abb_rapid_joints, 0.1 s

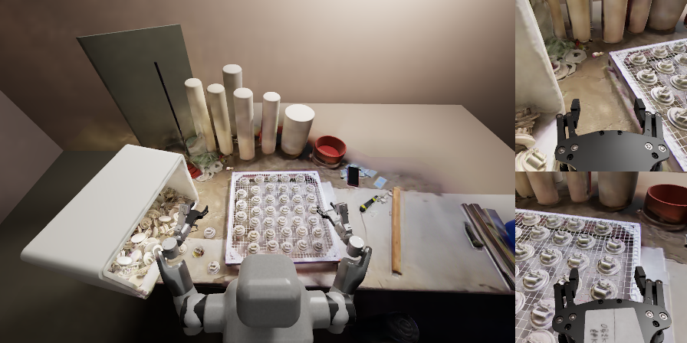R joints -4 14 32 -125 3 48 44, 465 -343 217, 94 22 -26, 23 -97 3, 70. L joints 4 14 -31 -126 -5 49 -46, 464 325 224, 93 -26 -24, -27 -96 0, 70. Camera -57 38 1158, 63 -2 -78, -1 -100 1
T_ROB_R: MoveAbsJ [-4.5,14.5,31.7,-125.1,3.5,48.0,44.1], vmax, fine, tool0;
T_ROB_R: g_MoveTo 69.8;
T_ROB_L: MoveAbsJ [4.3,13.6,-31.2,-125.7,-5.0,48.6,-46.2], vmax, fine, tool0;
T_ROB_L: g_MoveTo 69.8;

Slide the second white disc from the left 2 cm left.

T_ROB_R: MoveAbsJ [-5.1,15.6,31.5,-125.3,3.6,47.8,45.6], vmax, fine, tool0;
T_ROB_R: g_MoveTo 42.0;
